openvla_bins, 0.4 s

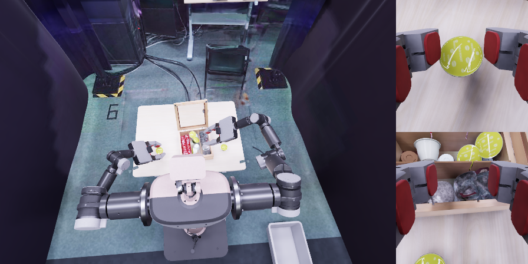R 61 41 1501, -63 28 73, -2 -94 35, 69. L -260 128 1512, 48 -1 87, 41 89 -22, 50. Camera 1466, 0 -47 -88

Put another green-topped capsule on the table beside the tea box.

128 128 128 128 128 128 169 127 137 145 128 128 128 118
